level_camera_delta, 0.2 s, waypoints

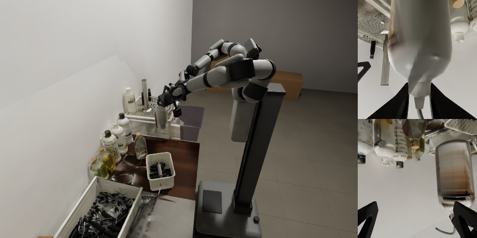R -70 638 1149, -66 52 -55, 61 -5 -79, 89. L -100 592 1023, -57 64 52, -67 0 -74, 23. Camera 982, 0 56 83, 100 0 0

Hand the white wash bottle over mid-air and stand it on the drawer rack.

R516498435502484505501 L500500500500500500477
